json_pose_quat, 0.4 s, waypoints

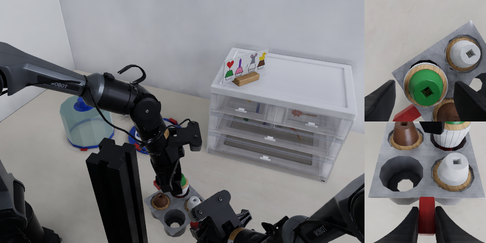R 151 -36 75, 39 66 -64, 86 -50 0, 15. L 225 48 120, 12 -27 -96, -91 -42 0, 56. Camera -199 -140 657, 72 30 -62, 38 -93 0
{"right": {"position": [0.151, -0.036, 0.075], "rotation": [0.211, -0.784, -0.452, -0.369], "gripper": 0.015}, "left": {"position": [0.225, 0.048, 0.120], "rotation": [0.081, 0.834, -0.532, 0.123], "gripper": 0.056}}

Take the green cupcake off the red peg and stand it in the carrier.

{"right": {"rotation": [0.211, -0.784, -0.452, -0.370], "gripper": 0.000}, "left": {"position": [0.227, 0.043, 0.113], "rotation": [0.085, 0.832, -0.533, 0.126], "gripper": 0.057}}
